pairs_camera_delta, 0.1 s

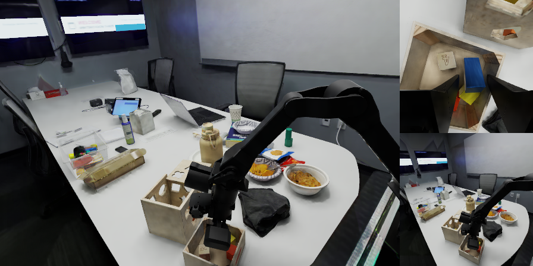R 45 277 621, -14 84 53, 15 -51 85, 43. Camera 575, -10 -90 -42

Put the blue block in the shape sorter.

position x=+0 y=+5 z=+3 rotation rx=+0.0 ry=+0.1 rz=-0.1 grip=+1
